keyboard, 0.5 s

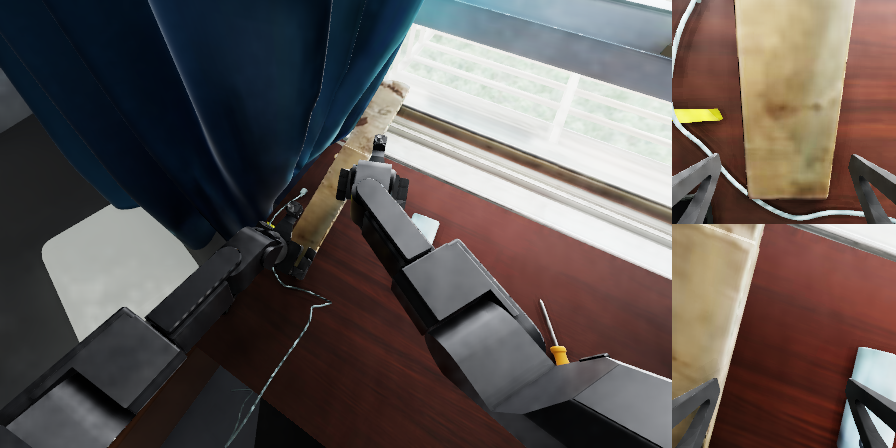R 73 566 405, 9 89 45, 98 0 -21, 99. L -114 630 293, 24 89 39, 86 0 -52, 99. Base. Camera 684, -2 87 50, 100 2 0

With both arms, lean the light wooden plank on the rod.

L> d3 w2
